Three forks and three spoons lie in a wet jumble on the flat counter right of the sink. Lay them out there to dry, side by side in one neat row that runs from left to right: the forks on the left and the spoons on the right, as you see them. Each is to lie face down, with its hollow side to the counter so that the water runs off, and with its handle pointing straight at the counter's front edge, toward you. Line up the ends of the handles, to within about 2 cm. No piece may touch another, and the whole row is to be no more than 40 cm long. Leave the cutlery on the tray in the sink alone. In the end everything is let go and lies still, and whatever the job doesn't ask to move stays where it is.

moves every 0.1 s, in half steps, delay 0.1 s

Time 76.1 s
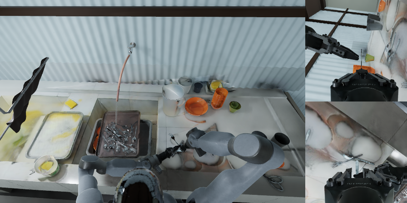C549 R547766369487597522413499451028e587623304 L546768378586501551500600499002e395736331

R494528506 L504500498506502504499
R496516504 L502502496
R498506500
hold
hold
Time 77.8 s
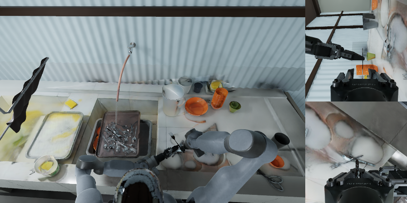C549 R546769370487597522413500450008e586625309 L538768374586501551498600501040e388734327

R537514518498506500493 L411500449494494496500e418502424
R567540524496518498493 L403500447488490495500
R586562527494530496493 L399494449488488493500
R600582527492538496493 L399494449487486491500
R604590526492542496493e535570546 L399500449485486491500e429480406
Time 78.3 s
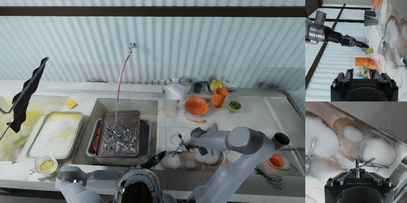C549 R562780376492598520406499467008e589633315 L513767362581500558504600493041e368729309

R608594526492544496493e539578546 L399498449485486491500e433472402
R606592526490544499493 L397496451487486491500
R591586525492538498493 L399496451487486489500
R581582524494532498493 L399500451485486491500
R549572515496518500493 L416502457488488493500
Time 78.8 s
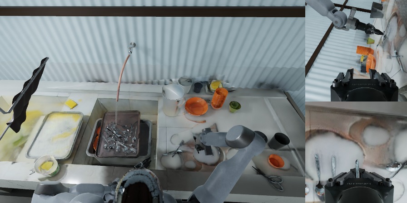C549 R586802382500599513400499502008e595649326 L486766350573501568515598483041e354720290

R527564509498508500493 L430500466492490492500
R504550504 L463504480496496496500
R500540500 L488508493e495494482
R498526500e508524506 L500504498e499504488
R498518500e508518502 L498506500
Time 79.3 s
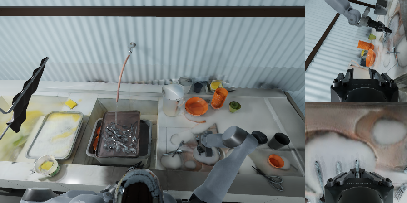C549 R589814383500599512400499506008e595659331 L478765346571500571519596481041e350713282

R500508500 L498506500
L498506500
L498504500
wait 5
R500500498500500500514 L500500500487500487500
R500498498500500500511 L500500500473500473500
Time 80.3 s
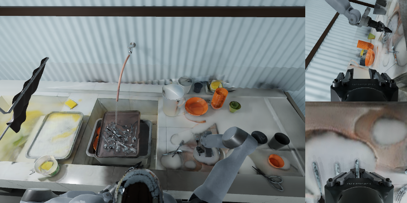C549 R589815383500599513400499506009e596660331 L478766346571501571522595477041e350713282

R500482500500500500509 L500498500462498462500
R502468498 L500496500455498454500
R486446507500506500500 L502494500455498450500
R470436510498512500500 L500494502455498450500
R435440522496522500500 L500498500453500450500
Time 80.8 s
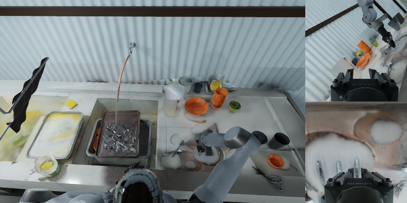C549 R588806383501599511401500511018e594656330 L477766346570501571556562445041e350712281

R407448529494532502500 L502498500453500450500
R388466532492536502500 L500498502453500452500
R386482534492538502500 L500498502453500452500
R386506536492538504500e449530549 L500496502453498452500
R390520536492540504500e455546549 L500498500453498452500e499504490
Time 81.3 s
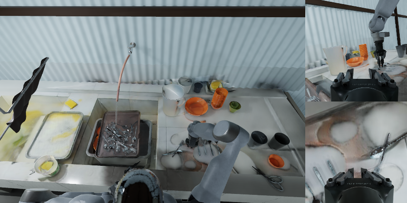C549 R562800389501600503411500545018e583654337 L477767346570501572571503430041e349712281

R406526531494534504500 L502496500453500450500e499504490
R419522528496526504500 L500496500453500450500
R459512516498514502500 L498498502455498452500
R484502509 L500498502455498452500
R498498506 L500498500453500450500
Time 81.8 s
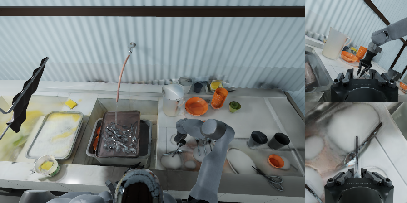C549 R547805393499600498421500562018e576661344 L477767346570501572559443443041e349712279

R498498504 L502498500453500450500
R496498504 L502498500453498452500
R496498502 L504498500453500452500
R496498502 L506496498462500458500e501512482
L504498500470500466500e503512480
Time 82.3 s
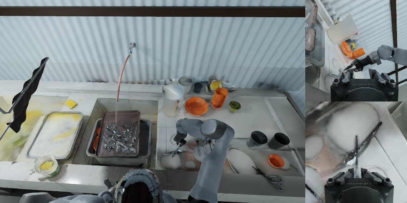C549 R547805393499600499421500562018e576661344 L477766346570501572526407476041e349714276

L502500498483500481500
L500500500496500496500
hold
hold
R500512500
R500526498
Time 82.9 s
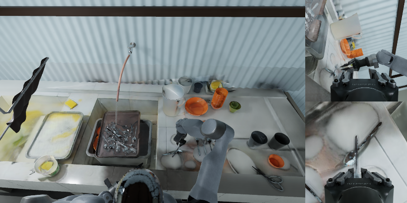C549 R547805394499600499421500562018e576662344 L477766346570501572519403483041e350715274

R500538496500498500500
R502540496
R502534498
R504530498
R504522500
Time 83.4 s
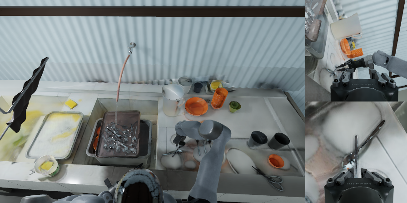C549 R546813393499600499421500561018e575667346 L477766346570501572519403483041e350715274

R504516500
R504508500e508512500
R504506500e510510499
R502504498
R502502498
